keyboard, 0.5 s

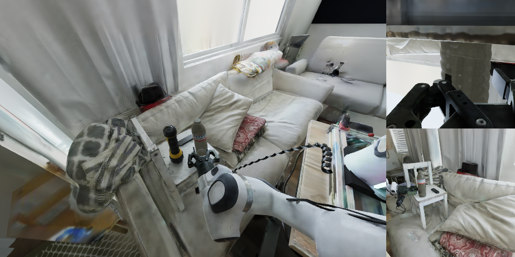R 4 483 362, -16 17 97, -99 1 -16, 56. Camera 827, -4 69 72, 100 6 0

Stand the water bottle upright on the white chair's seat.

> d5 r17 s35 z32
